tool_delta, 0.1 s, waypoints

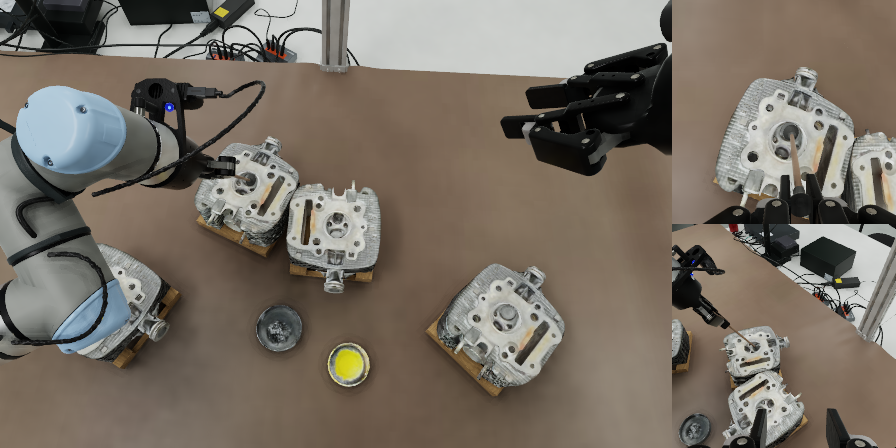R 189 326 258, -53 70 47, 66 0 75, 43. L -176 605 350, 18 90 40, 98 -15 -9, 15. Camera 846, 3 92 40, 100 -3 0

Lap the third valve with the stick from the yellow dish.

R500500500500500499501 L501497500500500507485
